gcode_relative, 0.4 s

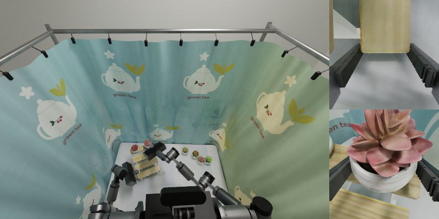R 528 184 206, 69 48 -54, 57 -82 0, 61. L 332 272 41, 12 -35 -93, -94 -35 1, 51. Camera -73 70 1250, 70 -3 -72, -5 -100 0

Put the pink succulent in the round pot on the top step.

T1 G91 G1 X-0.1 Y0.2 Z-3.6 A0.0 B0.0 C0.0 S48.2
T2 G91 G1 X0.0 Y0.0 Z0.0 A0.0 B0.0 C0.0 S40.4
